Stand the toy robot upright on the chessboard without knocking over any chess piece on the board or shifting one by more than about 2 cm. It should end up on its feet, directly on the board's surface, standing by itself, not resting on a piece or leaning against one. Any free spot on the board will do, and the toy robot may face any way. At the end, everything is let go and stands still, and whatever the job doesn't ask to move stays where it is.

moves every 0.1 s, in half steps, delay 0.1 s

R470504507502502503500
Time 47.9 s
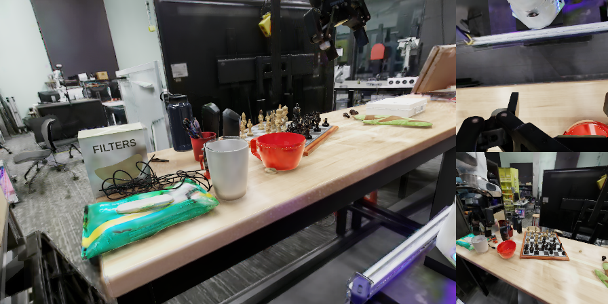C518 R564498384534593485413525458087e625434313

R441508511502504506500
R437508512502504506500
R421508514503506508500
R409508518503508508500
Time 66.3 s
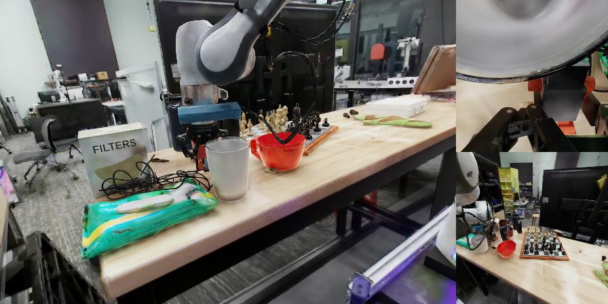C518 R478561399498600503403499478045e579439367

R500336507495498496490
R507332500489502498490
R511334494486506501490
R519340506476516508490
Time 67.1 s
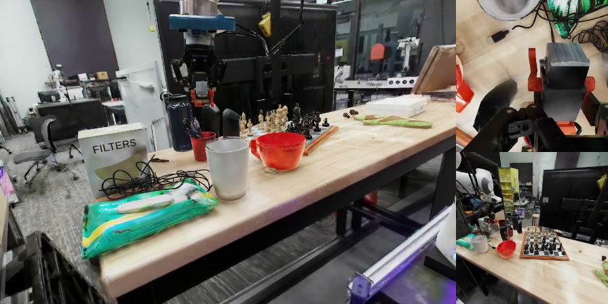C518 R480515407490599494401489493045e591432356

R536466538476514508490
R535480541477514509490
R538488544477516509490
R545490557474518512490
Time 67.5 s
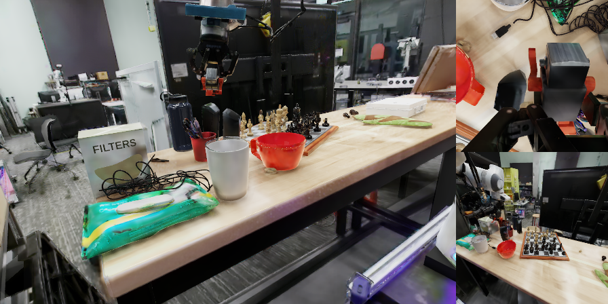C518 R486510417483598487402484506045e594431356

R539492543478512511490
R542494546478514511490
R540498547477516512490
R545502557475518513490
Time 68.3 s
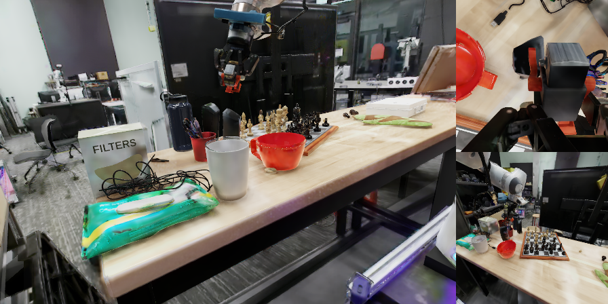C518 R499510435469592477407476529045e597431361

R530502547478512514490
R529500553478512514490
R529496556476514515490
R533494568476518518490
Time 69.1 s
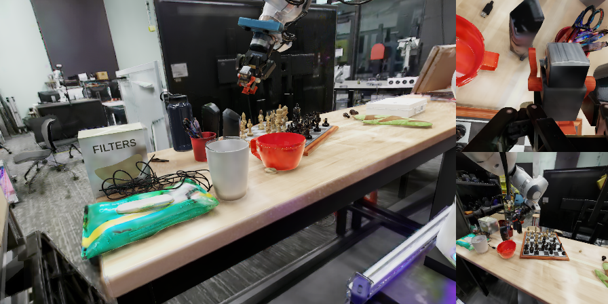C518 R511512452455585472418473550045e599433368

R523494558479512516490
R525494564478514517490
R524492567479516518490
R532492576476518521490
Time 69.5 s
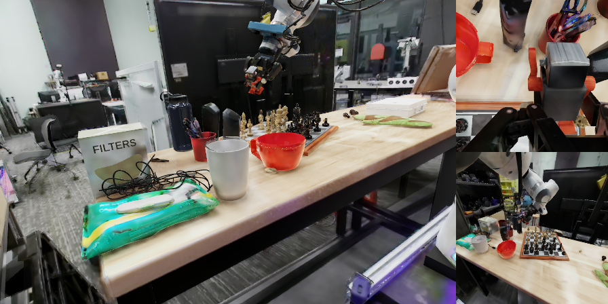C518 R518513463447579471426473562045e600435375

R523492561480514517490
R526492565478516517490
R526492568476516518490
R531490579474520519490
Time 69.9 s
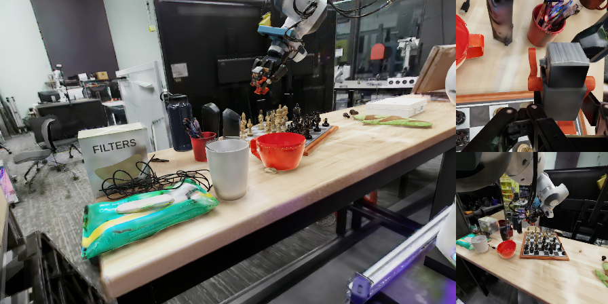C518 R523513471440574471433473569045e601438380

R525490564478516517490
R526492568478518517490
R528490571476518518490
R532488581474522519490
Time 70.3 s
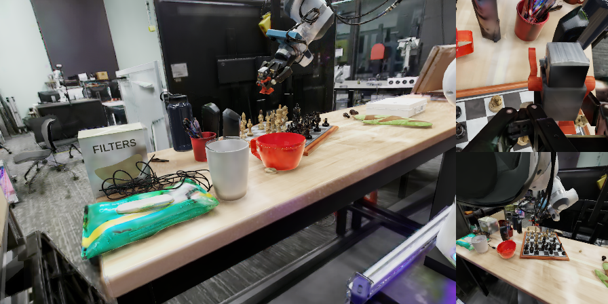C518 R529514482432568472443476578045e603442387

R526488565479516516490
R528490569479518518490
R529490573477518519490
R535490584476522521490
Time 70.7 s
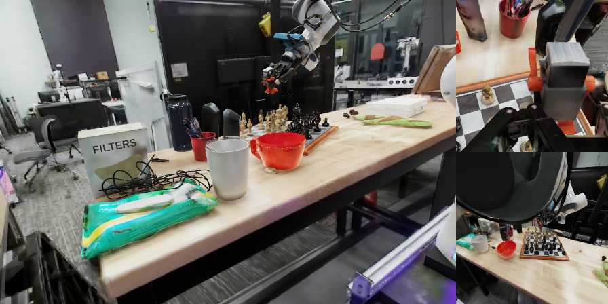C518 R535514491426562474453479586045e606446393

R527490567479516518490
R531490572479516518490
R533490575477518519490
R539488586476522521490
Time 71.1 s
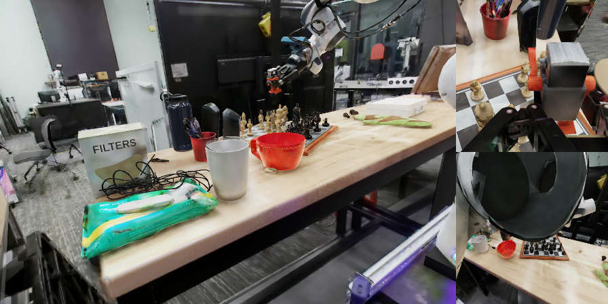C518 R541515501420555478464483592045e608451399

R530488567480516517490
R534492569479516518490
R536494575477518519490
R542494586476520521490
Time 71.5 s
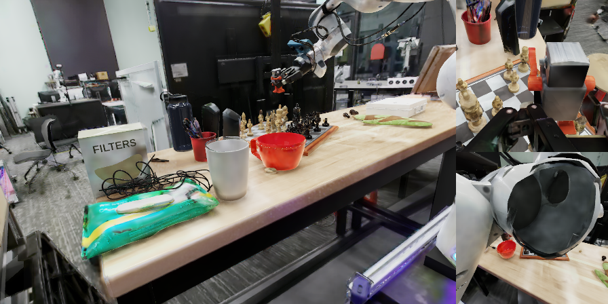C518 R546515510415549483475489596045e611457405

R533494568482514519490
R533510565483512518490
R530526565485510516490
R532534566486510515490
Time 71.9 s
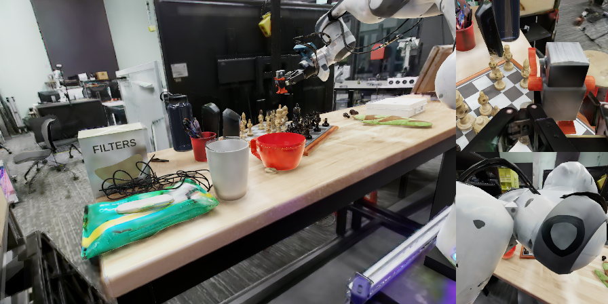C518 R552518520411544488484495599045e614464411

R526528555489508516490
R519530543491504514490
R511526529494500512490
R508522521496498511490
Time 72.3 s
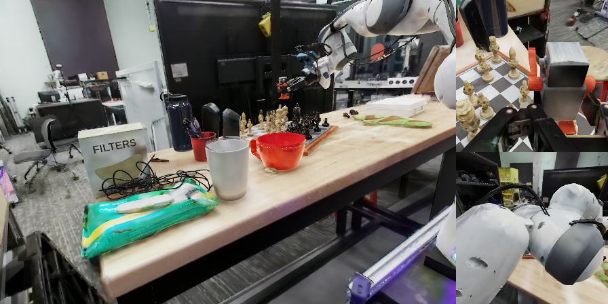C518 R556525526409541491489498599045e616473415

R505518516496498511490
R505514514496498511490
R506510511497498510490
R506506511497498510490
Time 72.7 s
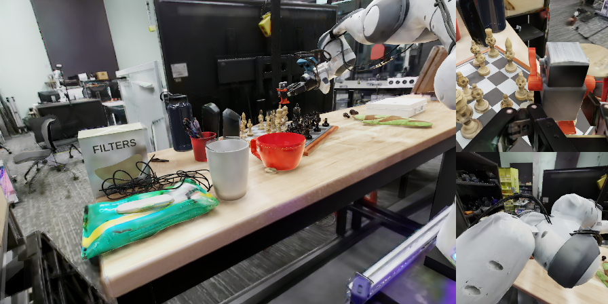C518 R556530528409541490489499599045e616478418

R507504510497498510490
R506504508497498510490
R508504507497498510490
R506500505497498510490
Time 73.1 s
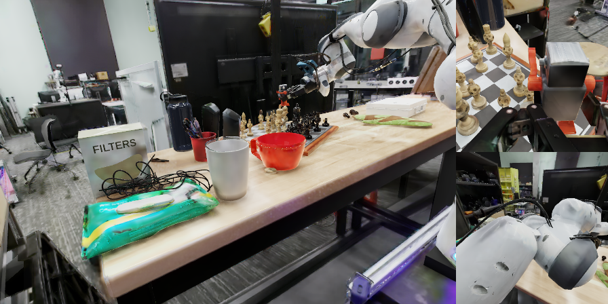C518 R556533529409541490489500599045e616480419

R506494505499498508490
R506490505499498508490
R505488504499498508490
R505488504499498508490
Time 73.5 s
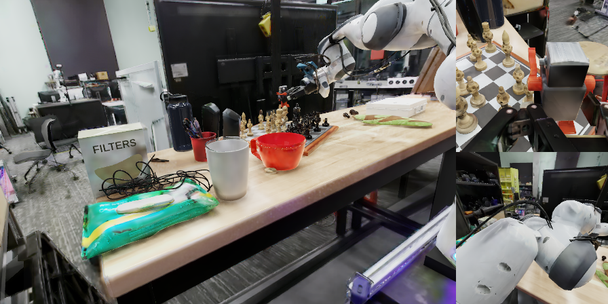C518 R556534529409541490489500599045e616481419

R507488502499498508490
R505490504499498508490
R502492503498500507490
R500494503
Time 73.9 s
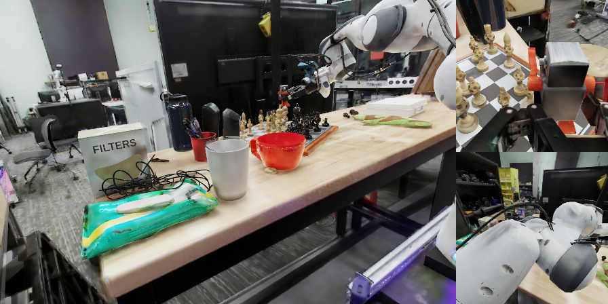C518 R557533529408539489488499599045e617482420

R497496502
R496498501
hold
hold
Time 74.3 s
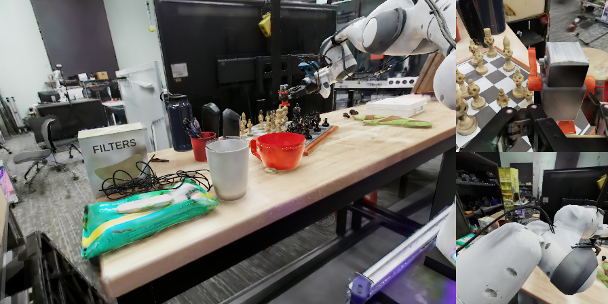C518 R557533530408537489488500599045e618484420

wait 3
R500530490
R502558483
R502560483
R503572488
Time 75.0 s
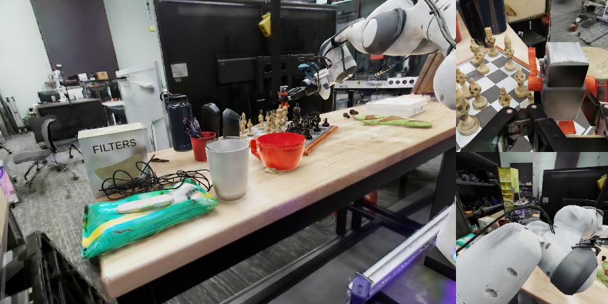C518 R557535529408536488488502599045e618484420

R504572495
R506570501506502498490
R505556504508502497490
R504550505508502497490
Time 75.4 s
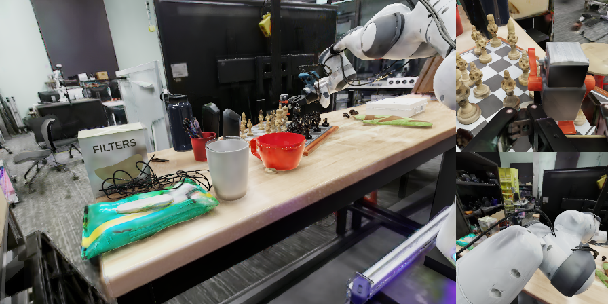C518 R557544527407536487487503599045e618487421

R505542506508502497490
R503540508508502497490
R503536508508502497490
R503534508508502497490
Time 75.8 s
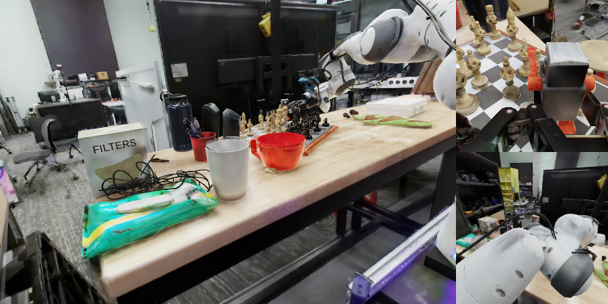C518 R557549527407535487487504599045e618489421

R503532508508502497490
R503530510508502497490
R503528510509502496490
R503528510510502497490
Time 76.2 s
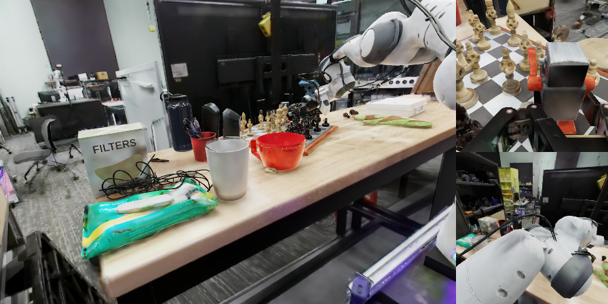C518 R557552526407535487487504599045e618490422

R503522510510502497490
R503518510508502497490
R503514510508502497490
R501512512508502497490
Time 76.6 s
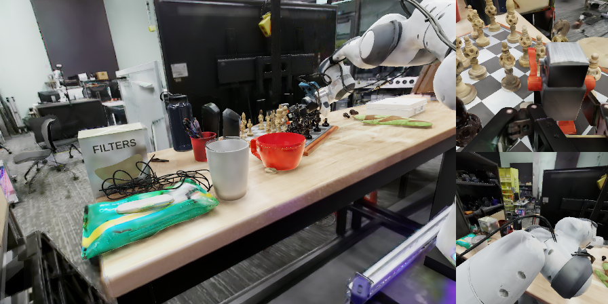C518 R557554526407535487487503599045e618491422

R501512512508502497490
R501512512508502497490
R502510509506502498490
R499508506
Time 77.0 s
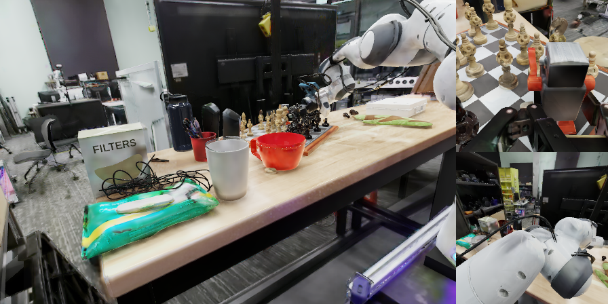C518 R558555527407536488488502599045e618491422

R498506501
hold
hold
hold
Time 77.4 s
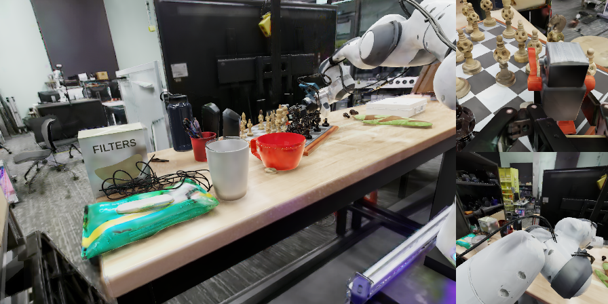C518 R558555528408537489488500599045e618491422

R499502498500500500514
R499502498500500500514
R499502498500500500514
R500502497500500500508
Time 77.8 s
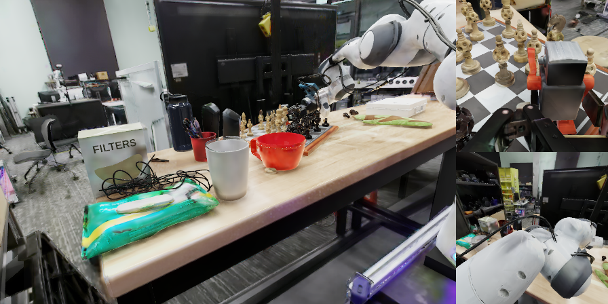C518 R558555528408537489488500599050e618491422

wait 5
R502496499
R502496499
R526486501
R550476503
R581456505
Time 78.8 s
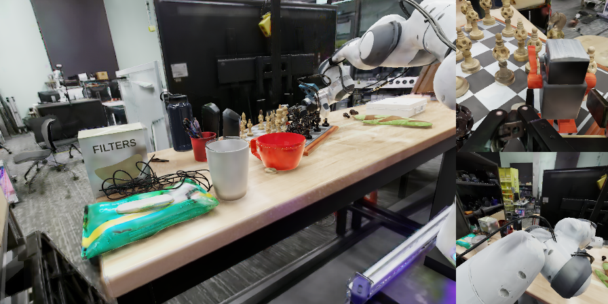C518 R558556528408537490489500599059e618491422

R601438502
R596406486499496498512
R581384472496494498512
R559370459495494496526
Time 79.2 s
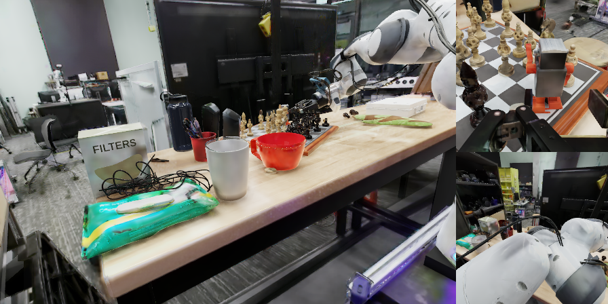C518 R571548530407535493491497600066e623489421

R545366449494494495517
R525406454491494494516
R515446459491496494507
R506482468490496497500
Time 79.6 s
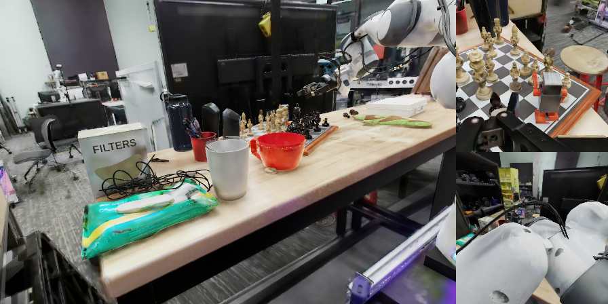C518 R578530527407536492490496599088e626480417

R503500473490496497500
R503504478492496499500
R504500479493496498500
R505496484493496498500
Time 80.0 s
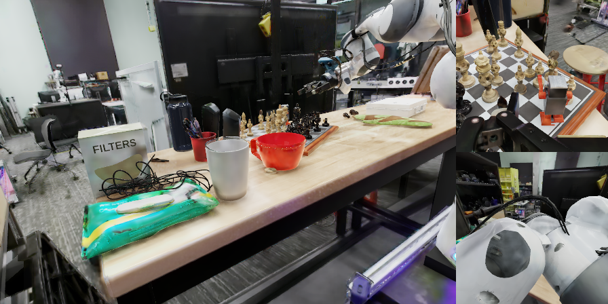C518 R578529525407536491489498599087e626477416

R504492489
R504492495
R502494499
hold
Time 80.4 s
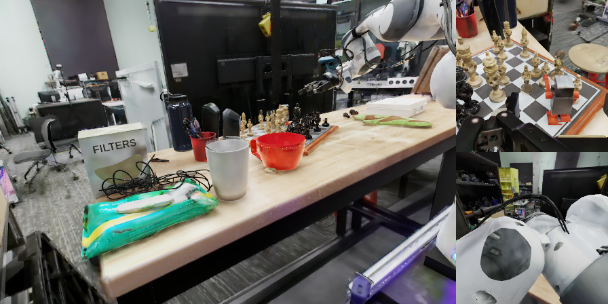C518 R579529523408537489488500599087e626476416

hold
hold
hold
hold
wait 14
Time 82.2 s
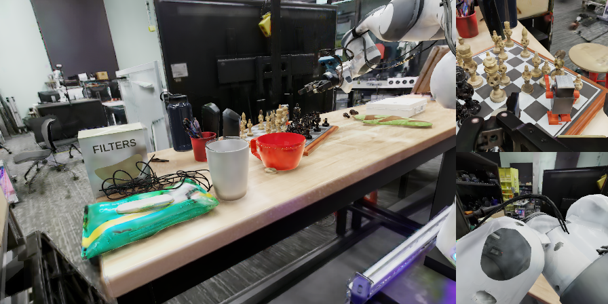C518 R579529523408537489488501599087e626476416

done
